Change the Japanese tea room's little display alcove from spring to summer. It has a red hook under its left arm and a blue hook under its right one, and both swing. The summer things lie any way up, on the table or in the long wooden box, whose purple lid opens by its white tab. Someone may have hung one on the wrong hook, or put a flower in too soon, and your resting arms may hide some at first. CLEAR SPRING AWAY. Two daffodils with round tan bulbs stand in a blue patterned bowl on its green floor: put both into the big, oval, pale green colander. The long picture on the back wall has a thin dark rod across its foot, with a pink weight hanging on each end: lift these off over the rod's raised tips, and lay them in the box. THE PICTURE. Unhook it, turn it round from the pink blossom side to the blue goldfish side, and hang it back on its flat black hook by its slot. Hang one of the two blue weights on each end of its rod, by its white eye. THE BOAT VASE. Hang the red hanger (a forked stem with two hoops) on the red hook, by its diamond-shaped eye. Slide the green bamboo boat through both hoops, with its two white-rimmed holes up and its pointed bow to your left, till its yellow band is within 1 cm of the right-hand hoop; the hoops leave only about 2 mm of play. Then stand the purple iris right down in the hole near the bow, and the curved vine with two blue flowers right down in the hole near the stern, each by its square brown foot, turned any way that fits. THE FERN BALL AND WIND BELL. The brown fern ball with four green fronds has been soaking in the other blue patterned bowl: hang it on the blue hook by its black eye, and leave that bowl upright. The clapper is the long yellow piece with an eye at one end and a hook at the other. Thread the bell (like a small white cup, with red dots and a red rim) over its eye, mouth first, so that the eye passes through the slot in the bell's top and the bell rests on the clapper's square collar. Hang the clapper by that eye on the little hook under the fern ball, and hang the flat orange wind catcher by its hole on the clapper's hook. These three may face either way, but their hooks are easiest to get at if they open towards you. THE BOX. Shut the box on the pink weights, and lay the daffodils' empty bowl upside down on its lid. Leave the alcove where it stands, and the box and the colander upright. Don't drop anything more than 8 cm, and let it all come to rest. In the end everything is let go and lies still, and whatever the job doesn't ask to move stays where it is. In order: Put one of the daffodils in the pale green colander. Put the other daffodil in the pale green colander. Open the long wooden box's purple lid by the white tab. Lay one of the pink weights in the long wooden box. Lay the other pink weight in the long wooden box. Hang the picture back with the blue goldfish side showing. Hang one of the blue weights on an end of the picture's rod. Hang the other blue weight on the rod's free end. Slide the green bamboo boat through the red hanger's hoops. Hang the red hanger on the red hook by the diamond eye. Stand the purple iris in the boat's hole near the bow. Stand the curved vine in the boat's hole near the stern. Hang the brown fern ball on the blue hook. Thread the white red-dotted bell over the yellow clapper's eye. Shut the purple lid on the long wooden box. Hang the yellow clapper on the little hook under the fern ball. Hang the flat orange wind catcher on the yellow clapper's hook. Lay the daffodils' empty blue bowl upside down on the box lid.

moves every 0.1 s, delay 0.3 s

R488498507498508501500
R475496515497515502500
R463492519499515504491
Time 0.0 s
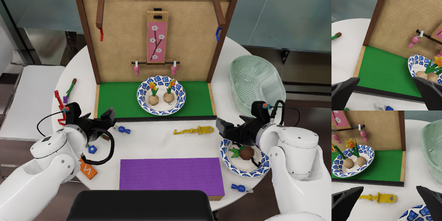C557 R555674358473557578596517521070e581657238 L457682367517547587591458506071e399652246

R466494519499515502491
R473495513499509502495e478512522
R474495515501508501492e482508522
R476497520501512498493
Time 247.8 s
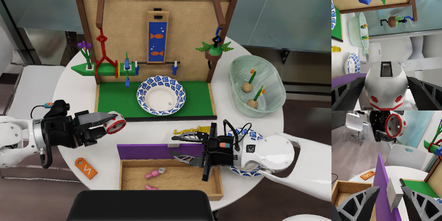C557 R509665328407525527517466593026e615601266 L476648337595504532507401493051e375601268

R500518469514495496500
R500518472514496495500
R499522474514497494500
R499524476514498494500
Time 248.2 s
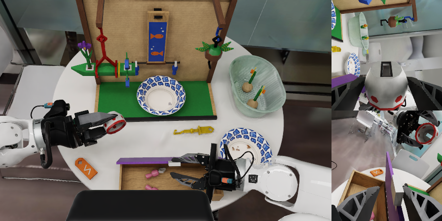C557 R510671313406524524506442581026e616601260 L476648337595504532507401493051e375601268

R499527478514498494500
R499528482514499494500
R500518489507500496500
R500516491506501497500
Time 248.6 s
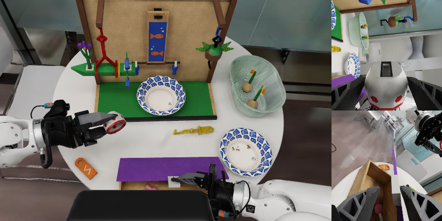C557 R510681304407526527497424566026e616602261 L476648337595504532507401493051e375601268

R500519494510501496500
R500521491508501496500
R500512494504501498500e499509501
R500510496503500498500e499509499
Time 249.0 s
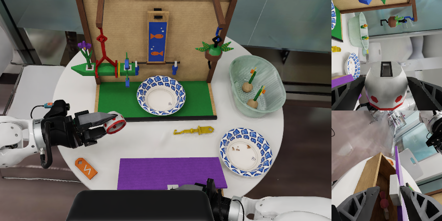C557 R510688302409527531494417555026e615605264 L476648337595504532507401493051e375601268

R500510500505501498500
R500510499504501498500
R500509497503501498500
R500507498503501499500
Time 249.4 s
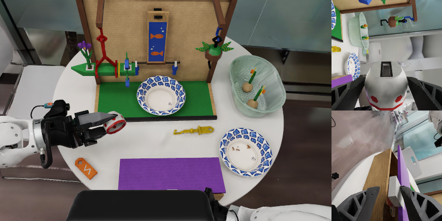C557 R510693300410528535491413548026e614609267 L476648337595504532507401493051e375601268

R499507497503500499500
R500507498503500498500
R500507498503501499500
R500505498
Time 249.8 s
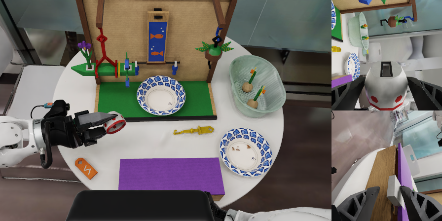C557 R510697300412528538490410543026e613612269 L476648337595504532507401493051e375601268

R500503497
hold
hold
hold
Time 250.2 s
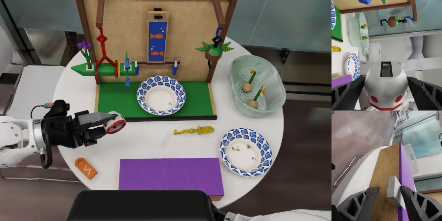C557 R510698300412527540490409540026e612614270 L476648337595504532507401493051e375601268

R500502499
R500503499
R500504499
R500500500
R500500500500500500500
hold
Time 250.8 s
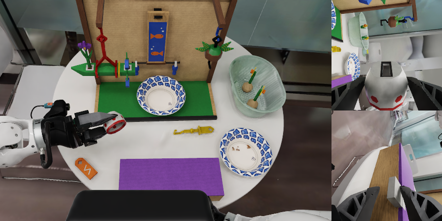C557 R510698300412526540491409540026e612615271 L476648337595504532507401493051e375601268

hold
hold
hold
R513495494500500500507
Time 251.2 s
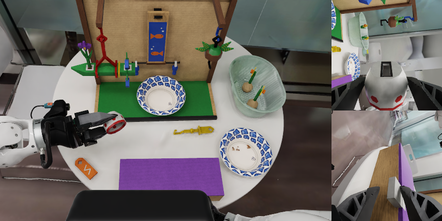C557 R510698300412526540490409540026e612614270 L476648337595504532507401493051e375601268

R526490489500500500507
R520492493
R514489497497504503500
R515483498494507507500
R511485503492511508500
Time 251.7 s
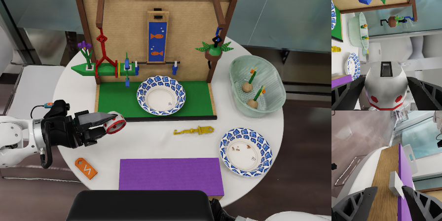C557 R517697297412527540490409540032e614609265 L476648337595504532507401493051e375601268

R503486508491513509500
R498486510490513511500
R499488511490513511500
R499489511491513510500
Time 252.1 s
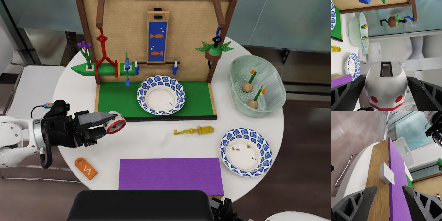C557 R521691299416523550506414550032e615606261 L476648337595504532507401493051e375601268

R498490511491514510500
R497491512490514510500
R497492513490513510500
R498492515491513510500
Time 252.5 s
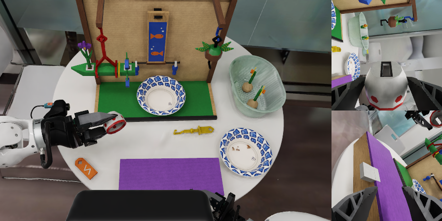C557 R522688304425520563529424559032e615606261 L476648337595504532507401493051e375601268

R498492515491514510500
R498493515491514510500
R497495515492513510500
R497496517492513510500
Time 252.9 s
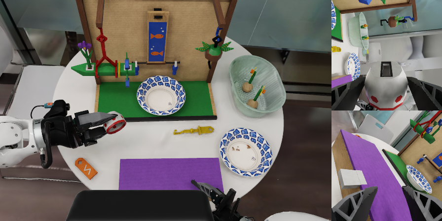C557 R522686310437522575551439561032e615609263 L476648337595504532507401493051e375601268

R498496517491514510500
R498496517491514510500
R497497517492514510500
R497497518492514510496e495513505
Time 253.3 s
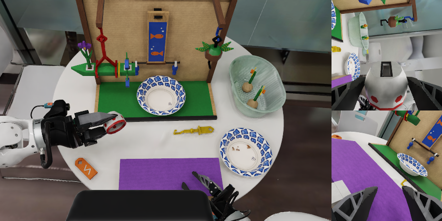C557 R523686317451526583570455555032e613612267 L476648337595504532507401493051e375601268

R497498518491514510500e495513504
R499498519492514510500
R498498518492514510500
R498498511496508506500
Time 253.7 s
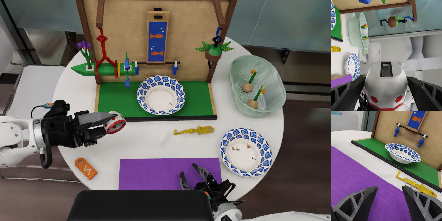C557 R523687324466533588586472543029e611617270 L476648337595504532507401493051e375601268

R496496510497506505500
R500500512495509506500
R498497513496509507500
R498498508498505504500
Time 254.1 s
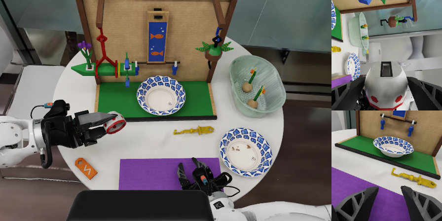C557 R523688328477540589593484532029e609621273 L476648337595504532507401493051e375601268

R498498506499504503500
R500499507498505503500
R500499508497505503500
R500499508497505504500
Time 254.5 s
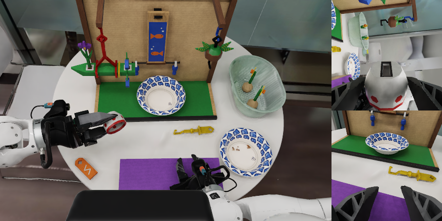C557 R523688332482543589597492523029e608623276 L476648337595504532507401493051e375601268

R500498508498505504500
R500498507499504503500
R500498505
R500498503
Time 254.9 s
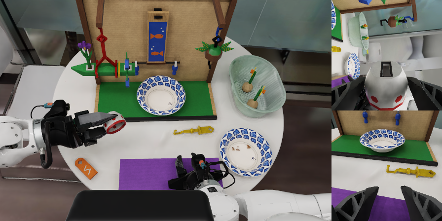C557 R523689334486546588598497518029e607624277 L476648337595504532507401493051e375601268

R500498502
R500498501
R500498501
R500498501
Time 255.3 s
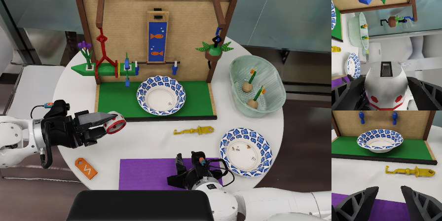C557 R523689335487547588599499515029e605625279 L476648337595504532507401493051e375601268

R500498501
R500498501
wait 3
R500501508496507504500
R501503515492513507500
R499503518492514509500
R500504518492514509500
R501504517491514509500
R501504517491514509500
R501504517492514508500e491510506
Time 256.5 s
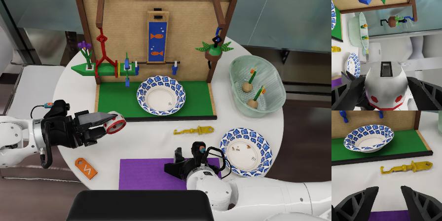C557 R523691341499558582599511494029e603627282 L476648337595504532507401493051e375601268

R501504517492514508500e491510505
R502505515491514509500
R502504515491514509500
R502503514491515509500
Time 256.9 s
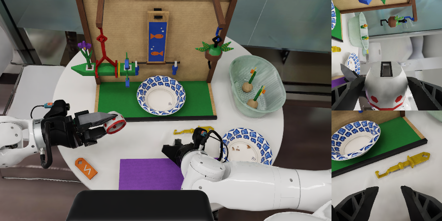C557 R524693347507569572593521471029e599630286 L476648337595504532507401493051e375601268

R502503514491515509500
R502503514491514508500
R503503513491514508500
R502503512491514509500
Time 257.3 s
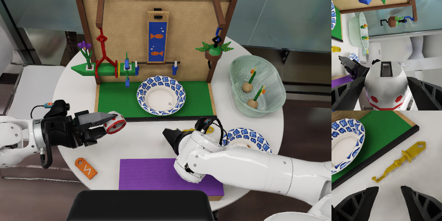C557 R524695352511580559582527449029e596632289 L476648337595504532507401493051e375601268

R503502512490514509500
R503502511490514508500e495495512
R503501511491515508500e495493513
R503501509490514508500
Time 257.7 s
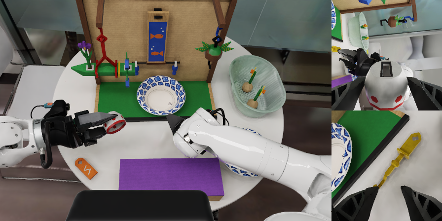C557 R525696356511589544566526430029e593633292 L476648337595504532507401493051e375601268

R503501508490514508500
R503500509490515508500
R502500507490514508500e496492510
R502500505494508504500e500488509
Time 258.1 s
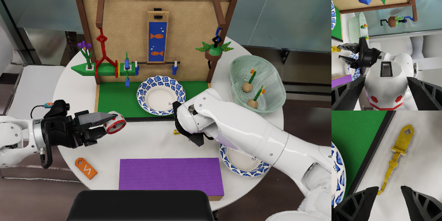C557 R526696359508596528546521414029e591631296 L476648337595504532507401493051e375601268

R505500505494508503500
R503501504491512507500
R503498506490515508500
R503499504489515507500e497494508
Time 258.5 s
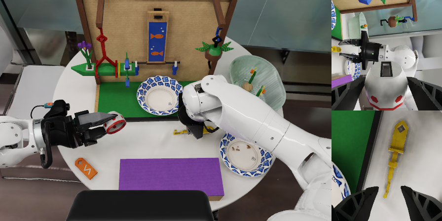C557 R526696361503599514531513406029e589629299 L476648337595504532507401493051e375601268

R501500502493508504500e499493506
R503500503
hold
hold
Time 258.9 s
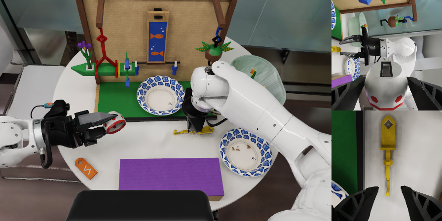C557 R527695363495600502512502401029e588629300 L476648337595504532507401493051e375601268

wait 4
R499511500
R498520501500500501500
R498522499
R499516500499500501500
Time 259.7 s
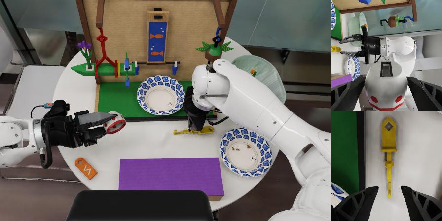C557 R527696363495600502513502401029e588629301 L476648337595504532507401493051e375601268

R499512500
R500511500
R500510500
R500509499
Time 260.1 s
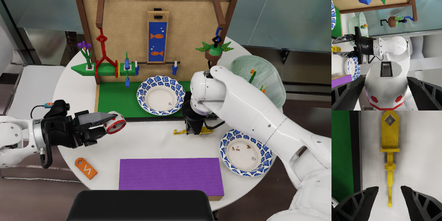C557 R527704363494600501513501401029e586631300 L476648337595504532507401493051e375601268

R500507499
R500507500
R500507500
R500507500
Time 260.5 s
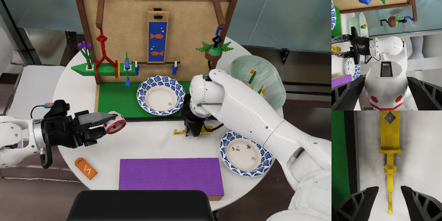C557 R526707363493600500513501401029e585633300 L476648337595504532507401493051e375601268

R500504500500500499472
R500502500500500499472
R500501500500500500486
R501500500500500500493
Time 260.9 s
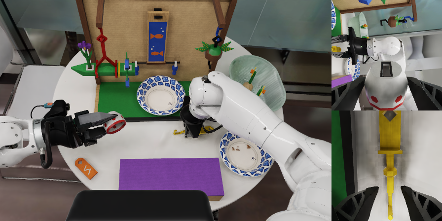C557 R526709363494600500513501401015e585633300 L476648337595504532507401493051e375601268

R501500500500500500493
R500500500500500500493
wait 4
R501486500501499499493
R501471500502498499493
R501474503508494496493
R502485502512490493493
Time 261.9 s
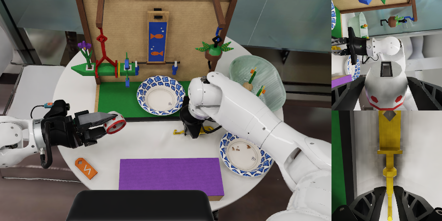C557 R526707362495600500514500401009e585633300 L476648337595504532507401493051e375601268

R500491498513488492493
R500490499513489493493
R500490499513489493493
R501490500513488492493e511486498
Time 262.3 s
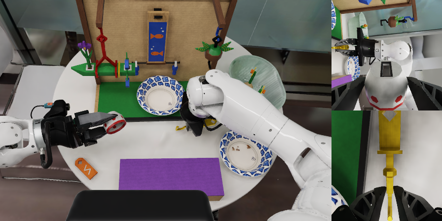C557 R527700363502599515526514404009e589629299 L476648337595504532507401493051e375601268

R500490499513488492493e510486498
R501489499513489492493
R500490498513489493493
R500490499513488493493
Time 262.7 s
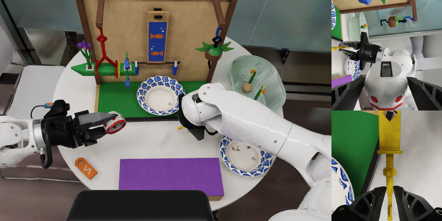C557 R528695364509593535544528414009e593625298 L476648337595504532507401493051e375601268

R500491498512488492493
R500490498513488492493
R500490497513488492493
R500491497512489492493
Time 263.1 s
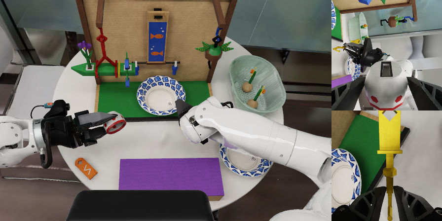C557 R529691364512584553560537429009e596622295 L476648337595504532507401493051e375601268

R499491498512489493493
R499490498512488493493
R500491497512488492493
R500491497513488492493
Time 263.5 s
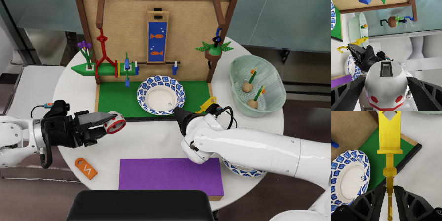C557 R529688364511572569573541446009e599621293 L476648337595504532507401493051e375601268

R500491496512488493493
R500492496512489493493
R500492497512489492493
R500493496512489492493
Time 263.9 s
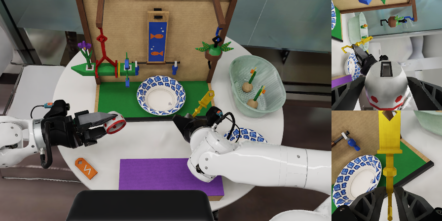C557 R529683364504554584587540471009e602619289 L476648337595504532507401493051e375601268

R501492496512489492493
R501493496512489492493
R501493497512489493493
R502494497511489492493
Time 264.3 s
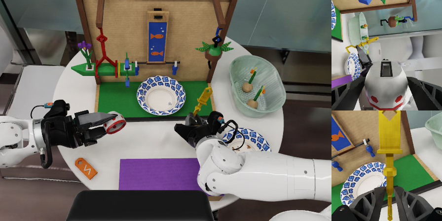C557 R529678363494536593594533493009e605617285 L476648337595504532507401493051e375601268

R503493497512489492493
R502493498512489492493
R503493498512490492493
R503492498513490492493e505499488
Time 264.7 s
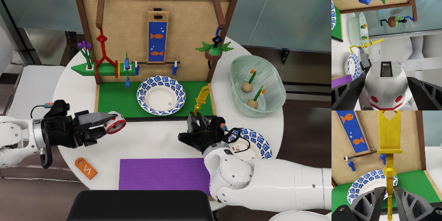C557 R529675363483522596596523512009e608616281 L476648337595504532507401493051e375601268

R503497498507494496493e503501491
R503500500
hold
hold
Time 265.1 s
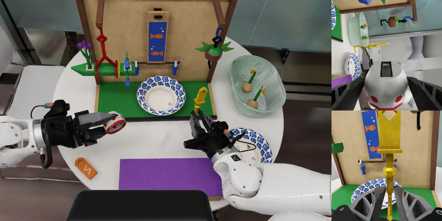C557 R530672362469507595595509530009e610615277 L476648337595504532507401493051e375601268

hold
L512497503507502504490
L525495506514504508490
L532489508517505508490
L531489509517504508490
